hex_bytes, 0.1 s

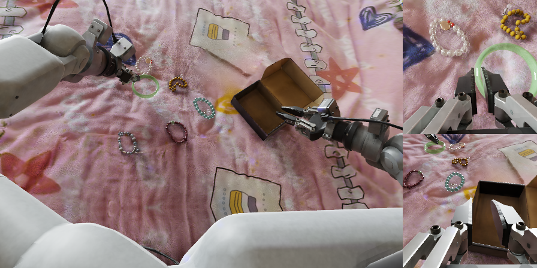R 345 717 460, -67 49 56, 64 0 77, 24. L -33 814 586, 46 80 39, 76 -13 -64, 8. Camera 873, 16 87 46, 98 -18 0

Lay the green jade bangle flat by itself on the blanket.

800800800800800800C217D37EF82F7FB7FA801FFF
